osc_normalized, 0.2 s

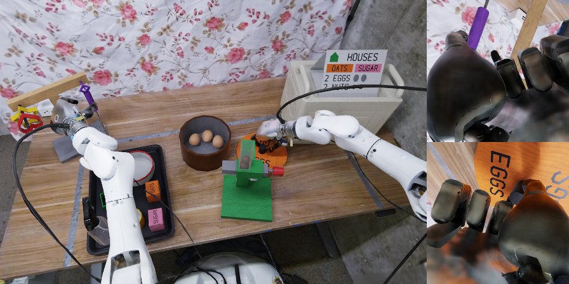R 626 -192 34, 0 0 -100, -85 -53 0, 24, tips 2 -155 238, 2 -189 240, 9 -149 145, 31 -153 139, 49 -153 126. L 748 414 248, 81 -22 -55, 27 96 0, 48, tips -37 143 228, -36 202 226, -17 158 128, 3 162 122, 21 171 111. Camera 48 100 885, 60 -10 -80, -16 -99 0

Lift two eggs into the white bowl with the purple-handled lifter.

[0.000, 0.000, 0.000, 0.000, 0.000, 0.000, 1.00, 0.000, 0.000, 0.000, 0.000, 0.000, 0.000, 0.000, 0.000, 0.000, 0.000, 0.000, 0.000, 0.000, 0.000, 0.000, 0.002, 0.001, -0.003, 0.002, -0.001, 0.000, -0.08, 0.000, 0.000, 0.000, 0.000, 0.000, 0.000, 0.000, 0.000, 0.000, 0.000, 0.000, 0.000, 0.000, 0.000, 0.000]
